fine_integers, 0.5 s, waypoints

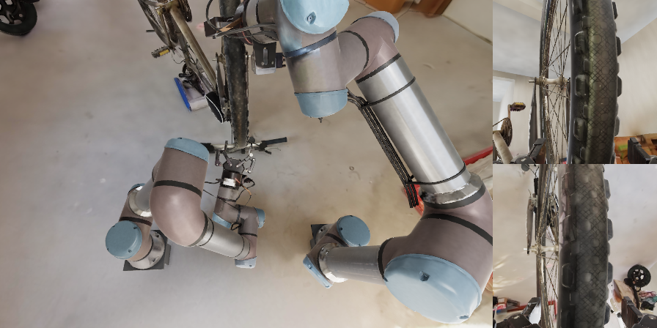R 354 5 900, 76 35 -55, -32 93 15, 87. L 326 -4 488, 88 -24 42, -21 -97 -11, 87. Camera -172 -5 1198, 50 -3 -87, -4 -100 1
35369,471,90039,-2738,21613,3545,8706,32555,-403,48843,15989,-3170,25483,8705

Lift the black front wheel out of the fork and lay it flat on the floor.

36181,851,89430,-2752,21620,3517,8735,33518,-630,49312,15968,-3129,25496,8709
